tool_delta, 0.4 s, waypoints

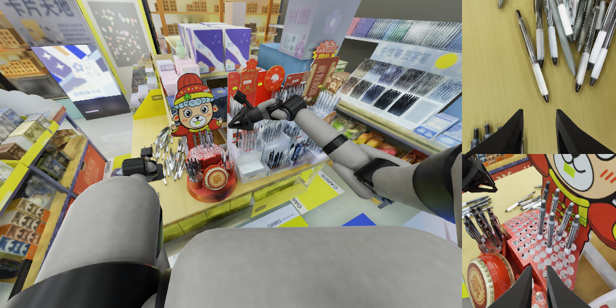R 6 345 515, -84 53 10, 13 1 99, 11. L -339 557 416, -15 83 54, 96 0 27, 24. Base. Camera 676, 1 71 71, 100 -2 0

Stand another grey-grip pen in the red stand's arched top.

R500500500500500500501 L426479542500461498502 B500500500
